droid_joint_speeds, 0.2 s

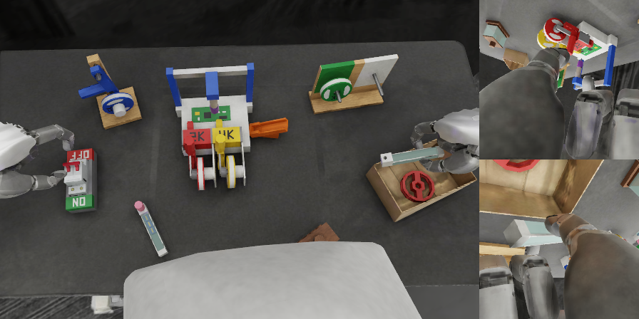R joints 131 -47 -91 91 -63 -17 16, 450 -331 120, -4 25 -97, -100 -6 3, 16, tips -37 -81 196, -35 -104 194, -16 -72 106, 1 -77 95, 21 -84 84. L joints 84 -93 -15 107 -94 -3 19, 403 314 229, 18 -38 -91, 95 -16 26, 33, tips -45 74 198, -44 116 198, -17 71 106, 1 78 96, 18 81 87. Camera 158 26 840, 37 0 -93, -1 -100 0

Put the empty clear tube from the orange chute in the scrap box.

[0.07, -0.26, -0.23, -0.21, -0.17, -0.12, 0.37, 1.00, 0.000, 0.000, 0.000, 0.000, 0.000, 0.000, 0.000, 0.000, 0.000, 0.000, 0.000, 0.000, 0.000, 0.000, 0.000, 0.00, 0.00, 0.00, 0.00, 0.00, 0.00, 0.00, 0.64, 0.000, 0.000, 0.000, 0.000, 0.000, 0.000, 0.000, 0.000, 0.000, 0.000, 0.000, 0.000, 0.000, 0.000, 0.000]
